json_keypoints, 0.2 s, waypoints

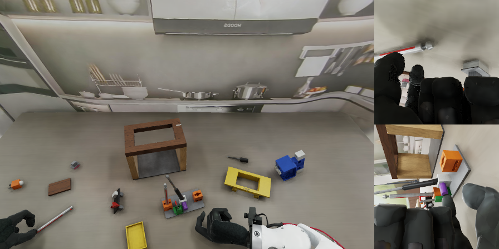R 379 -73 34, 70 28 -65, 6 -94 -33, 19, tips -17 -135 176, -17 -166 176, -15 -132 119, 0 -126 108, 13 -127 98. L 331 446 34, 49 -62 -62, 69 70 -16, 16, tips -6 143 186, -7 168 180, -9 142 118, 2 139 106, 16 129 87. Camera 96 -6 694, 72 1 -69, 3 -100 1
{"right": {"points": [294.8, -106.3, 112.2, 377.9, -54.2, 40.3, 380.5, -91.2, 27.2], "thumb": [-17.0, -134.6, 175.6], "index": [-16.8, -166.4, 176.2], "middle": [-14.8, -132.0, 119.0], "ring": [-0.2, -126.5, 107.5], "little": [12.5, -127.5, 98.0]}, "left": {"points": [272.7, 520.4, 107.4, 343.7, 458.7, 30.7, 318.7, 433.3, 36.4], "thumb": [-5.7, 142.6, 185.9], "index": [-7.1, 168.0, 180.2], "middle": [-9.2, 141.9, 117.9], "ring": [1.9, 139.1, 106.0], "little": [16.2, 129.1, 86.9]}}

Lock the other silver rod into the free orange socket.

{"right": {"points": [295.1, -105.9, 112.8, 378.2, -54.2, 40.8, 380.7, -90.5, 27.9], "thumb": [-17.7, -133.8, 176.0], "index": [-16.9, -166.5, 176.2], "little": [12.6, -127.5, 98.1]}, "left": {"points": [273.9, 517.8, 86.8, 345.0, 456.0, 10.2, 318.9, 429.8, 16.3], "thumb": [-5.6, 142.5, 185.9]}}
